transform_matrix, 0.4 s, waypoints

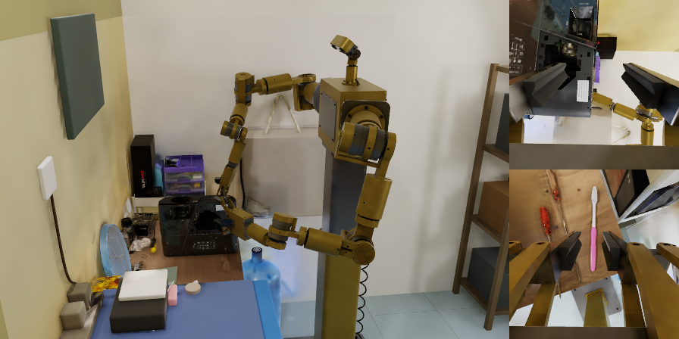R 480 -160 86, 32 -12 -94, -35 -94 0, 30. L 493 185 236, 49 -87 -7, 4 -5 100, 75. Camera 510 1777 972, -10 -93 -34, -99 10 0
right matrix: 0.880 -0.353 0.316 0.480 -0.331 -0.935 -0.123 -0.160 0.339 0.004 -0.941 0.086; gripper: 0.030
left matrix: 0.873 0.040 0.485 0.493 0.487 -0.054 -0.872 0.185 -0.009 0.998 -0.067 0.236; gripper: 0.075

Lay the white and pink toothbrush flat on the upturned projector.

right matrix: 0.876 -0.367 0.312 0.479 -0.346 -0.930 -0.122 -0.163 0.335 -0.001 -0.942 0.077
left matrix: 0.873 0.041 0.486 0.493 0.488 -0.052 -0.871 0.185 -0.010 0.998 -0.065 0.236
